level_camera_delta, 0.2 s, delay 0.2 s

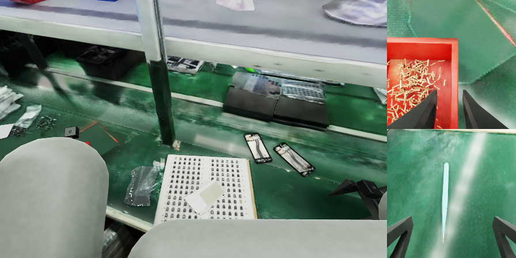R 448 603 234, -75 66 0, 0 0 100, 88. L -445 627 462, -17 75 64, 97 0 26, 28. Base. Camera 683, -1 72 69, 100 1 0

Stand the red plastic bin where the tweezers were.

R503496503500499499502 L500502501501500500486 B500500500
